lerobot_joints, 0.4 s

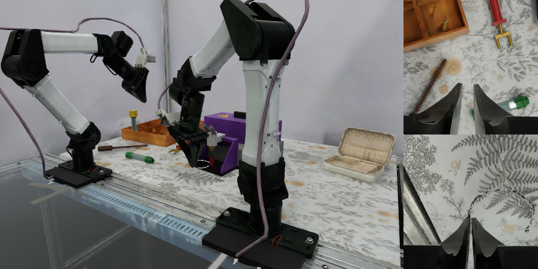R joints 64 92 61 -45 -4 -12, 121 -36 71, 6 25 -97, 97 -23 0, 3. L joints 2 55 56 -44 15 11, 265 288 219, 73 -20 -65, -26 -97 0, 13. Camera -482 -471 350, 81 53 -26, 55 -84 -1
{"right_j1.pos": 64.4, "right_j2.pos": 91.5, "right_j3.pos": 60.8, "right_j4.pos": -45.5, "right_j5.pos": -3.9, "right_j6.pos": -11.6, "right_grip.pos": 3, "left_j1.pos": 2.1, "left_j2.pos": 54.8, "left_j3.pos": 55.9, "left_j4.pos": -43.9, "left_j5.pos": 14.9, "left_j6.pos": 11.5, "left_grip.pos": 14}

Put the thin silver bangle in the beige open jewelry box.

{"right_j1.pos": 62.9, "right_j2.pos": 89.2, "right_j3.pos": 58.6, "right_j4.pos": -46.1, "right_j5.pos": -4.0, "right_j6.pos": -12.7, "right_grip.pos": 0, "left_j1.pos": 2.1, "left_j2.pos": 54.8, "left_j3.pos": 55.9, "left_j4.pos": -43.9, "left_j5.pos": 14.9, "left_j6.pos": 11.5, "left_grip.pos": 15}
